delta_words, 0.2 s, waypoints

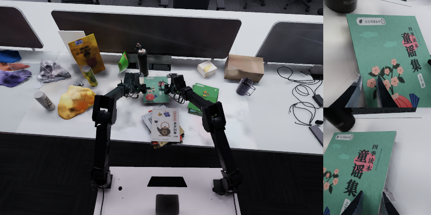R 46 943 755, -42 67 61, 91 31 29, 28. L -107 944 753, 43 70 57, 90 -36 -24, 24. Camera 978, 1 84 54, 100 -1 0

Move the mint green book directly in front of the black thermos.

R left 26 up 12 near 10 tipaway 1 ccw 4 tipleft 3 close 1 L right 26 up 13 near 10 tipaway 1 cw 5 tipright 4 close 2
